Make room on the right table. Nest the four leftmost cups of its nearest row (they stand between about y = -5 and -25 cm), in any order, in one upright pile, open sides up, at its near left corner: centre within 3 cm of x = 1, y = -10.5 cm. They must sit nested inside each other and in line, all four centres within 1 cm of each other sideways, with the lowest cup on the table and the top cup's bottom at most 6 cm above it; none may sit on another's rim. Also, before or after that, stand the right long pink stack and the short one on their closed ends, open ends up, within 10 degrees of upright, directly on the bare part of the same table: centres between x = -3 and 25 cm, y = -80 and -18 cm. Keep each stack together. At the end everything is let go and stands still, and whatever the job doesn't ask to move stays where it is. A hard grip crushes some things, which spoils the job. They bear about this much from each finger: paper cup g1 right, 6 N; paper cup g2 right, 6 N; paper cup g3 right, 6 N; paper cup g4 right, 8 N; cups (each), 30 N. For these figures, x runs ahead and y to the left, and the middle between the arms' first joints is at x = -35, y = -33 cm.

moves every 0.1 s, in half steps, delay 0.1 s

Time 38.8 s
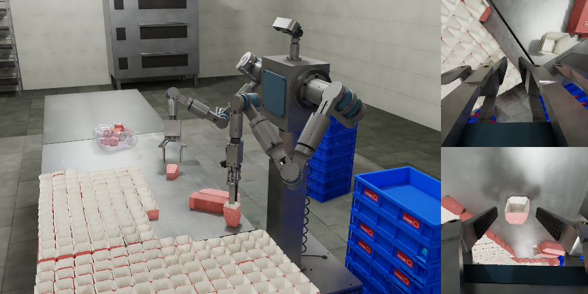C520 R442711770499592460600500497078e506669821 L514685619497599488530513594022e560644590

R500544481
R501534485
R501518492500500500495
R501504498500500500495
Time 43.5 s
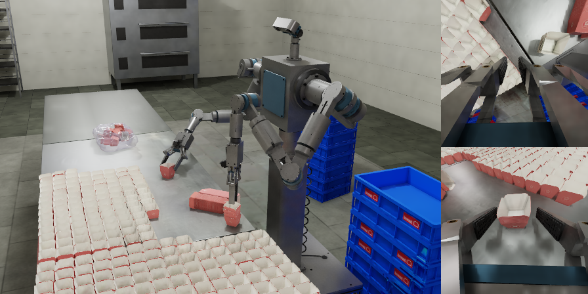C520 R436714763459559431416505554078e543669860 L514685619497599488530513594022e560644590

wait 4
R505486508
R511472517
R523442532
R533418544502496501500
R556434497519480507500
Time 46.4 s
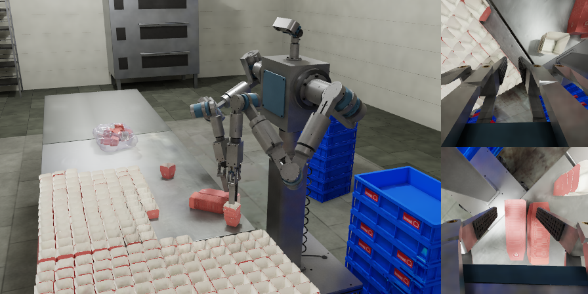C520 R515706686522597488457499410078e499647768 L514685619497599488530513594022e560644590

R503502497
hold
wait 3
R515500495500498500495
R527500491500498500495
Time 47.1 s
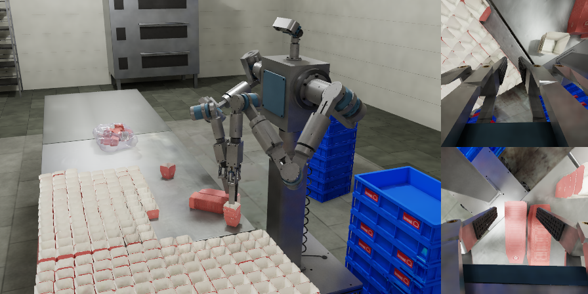C520 R516707686522597490458500409078e500647766 L514685619497599488530513594022e560644590

R542502483500498500490
R550502478500496500490
R542502483500496500490
R527500491500498500490e527508484
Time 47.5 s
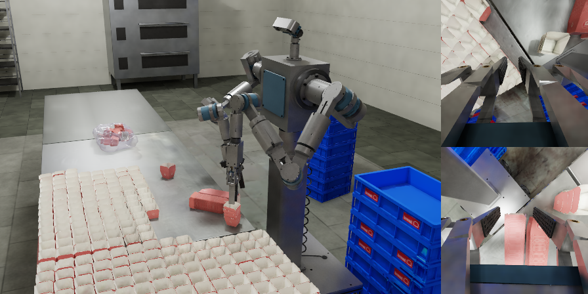C520 R524707682522597490460499408066e504647763 L514685619497599488530513594022e560644590

R512500496500500500490e520508492
R504500499500500500490
R500520500500500500490
R500538500500500500490
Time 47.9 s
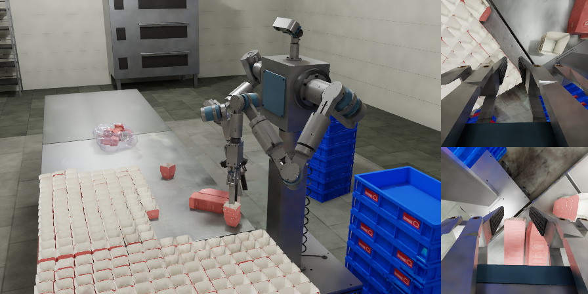C520 R526707681522597490460499408053e507648761 L514685619497599488530513594022e560644590

R492550504500500500490
R485554507500500500490
R469532514502502501490
R457508519500502500490
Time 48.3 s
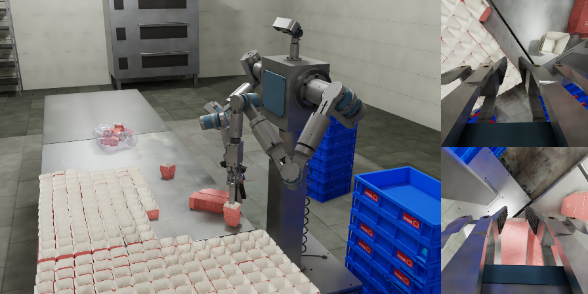C520 R525716681522597490461499408038e508651764 L514685619497599488530513594022e560644590

R450500520500500500490
R450502522500500500490
R450500522500500500490
R450500522500502500492
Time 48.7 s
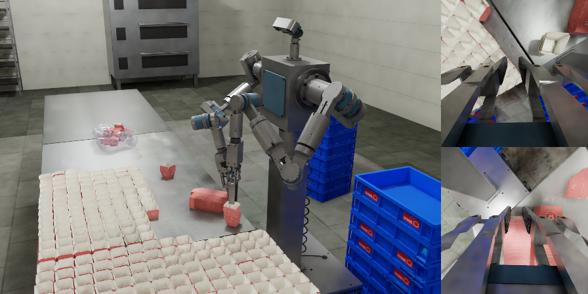C520 R516717685522597490461499408024e504652768 L514685619497599488530513594022e560644590

R450500522e489500513
R450502522e491500512
R460502517
R470500513
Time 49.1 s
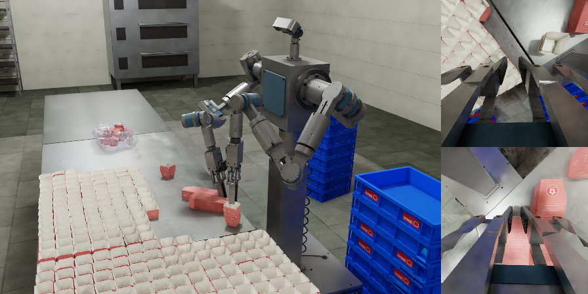C520 R505717690522597489460499408016e500652771 L514685619497599488530513594022e560644590

R485500507
R495500502
hold
hold
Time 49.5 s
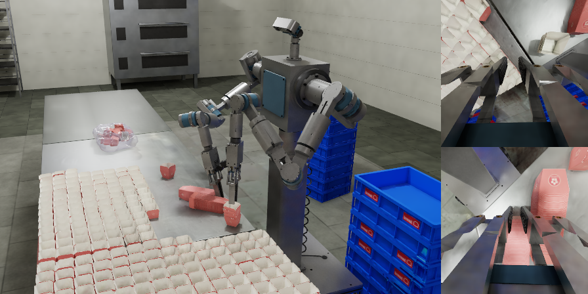C520 R502717691522597489460499408016e499651773 L514685619497599488530513594022e560644590

R500480500
R499460502
R473444509502500505540
R450434520505498510540
R413466535508500518540
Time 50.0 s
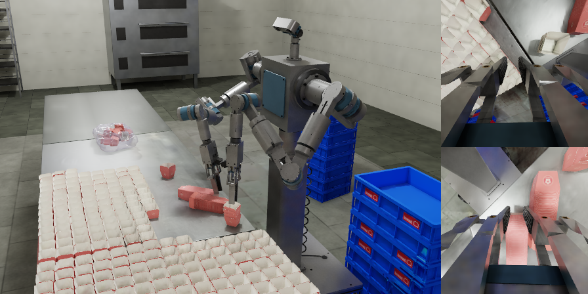C520 R498709693520598491460500408037e496648772 L514685619497599488530513594022e560644590

R385502548510500525532e481488512
R396520546509500522521e491502514
R419524537508502518510
R445520523506502513500
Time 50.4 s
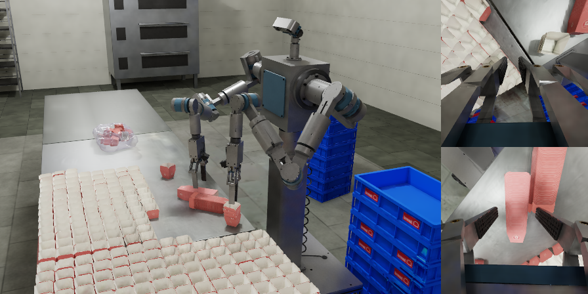C520 R478708702504600498461500408077e492644773 L514685619497599488530513594022e560644590

R467516514504500508500
R485506505
R495502502e510508497
Re510508497
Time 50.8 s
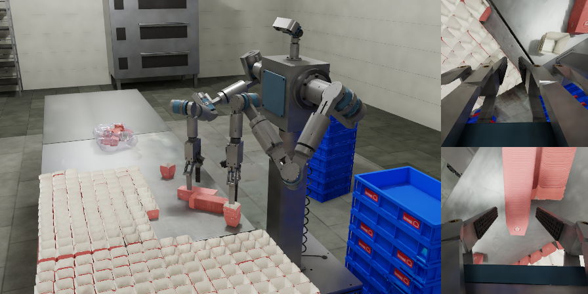C520 R471711704499600500460500408077e491645775 L514685619497599488530513594022e560644590

hold
hold
hold
hold
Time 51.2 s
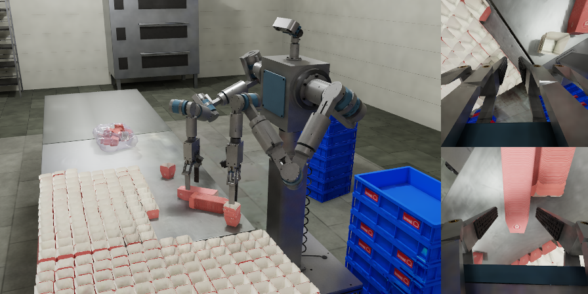C520 R471711705499600500460499408077e492645775 L514685619497599488530513594022e560644590

hold
R508510496500498500500
R515520493500494500500
R510534495
R503544499
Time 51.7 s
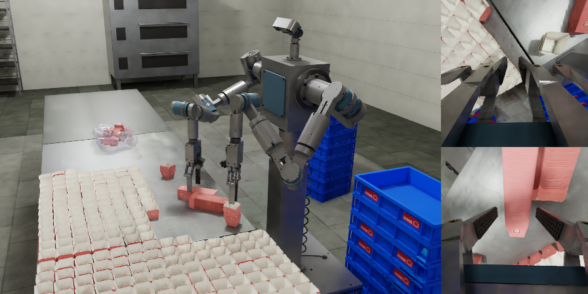C520 R473714704499600500462500407077e493647775 L514685619497599488530513594022e560644590

R502536501e522522499
R502524501e520518497
R503512499499500497495
R500504500500500500495
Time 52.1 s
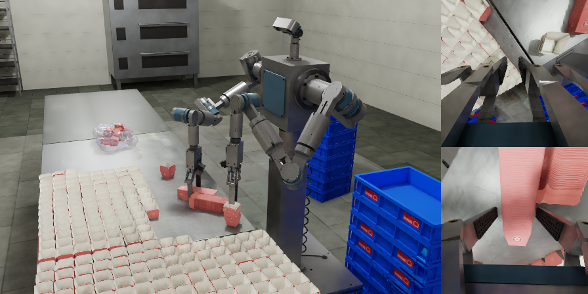C520 R473720704499600500463500407077e496650775 L514685619497599488530513594022e560644590

R500500500500500500495
R500500500500500500490
R500500500500500500495
R500500500500500500490
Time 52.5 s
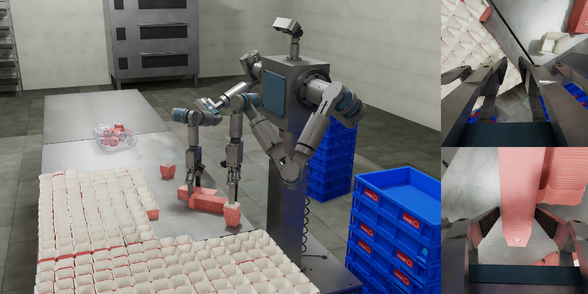C520 R473720704500600500463500407068e496650775 L514685619497599488530513594022e560644590

R500500500500500500490
R500500500500500500490
R500500500500500500490
R500500500500500500490
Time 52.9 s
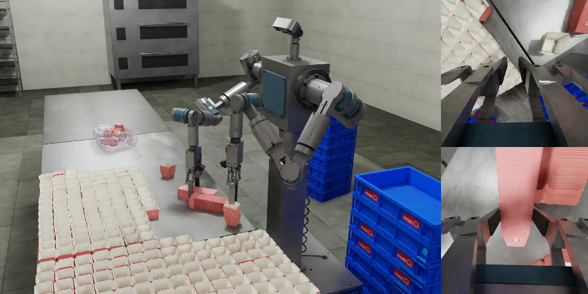C520 R473720704499600499463499407055e496650775 L514685619497599488530513594022e560644590

R500500500500500500490
R500500500500500500495
R500500500500500500495
R500500500500500500495
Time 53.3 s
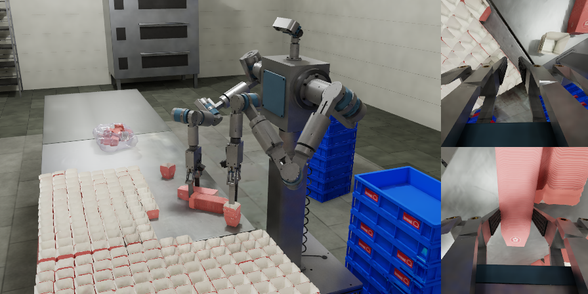C520 R473720704499600499463499407055e496650775 L514685619497599488530513594022e560644590

R500500500500500500505
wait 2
R500482500
R500466500
R500430500
R501398498
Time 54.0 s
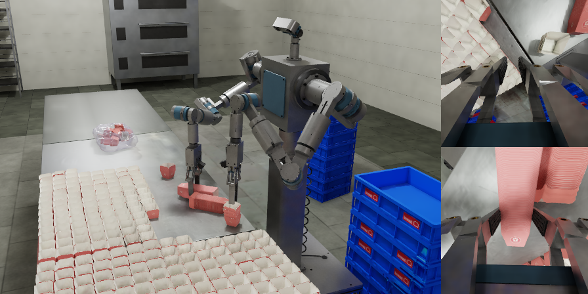C520 R473715705500600500463500407055e495649774 L514685619497599488530513594022e560644590

R499428502492536505500
R501470509484574509500e529546519
R505494515473576511500e550578545
R502500513465570515500
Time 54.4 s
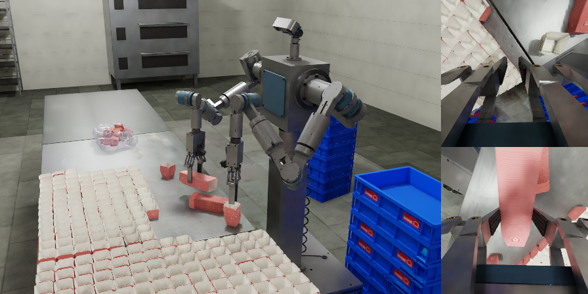C520 R474702705493599492434489426055e497651776 L514685619497599488530513594022e560644590

R502504513460562517500
R502502511455556520500
R502502511451552518500
R502502511448550515500
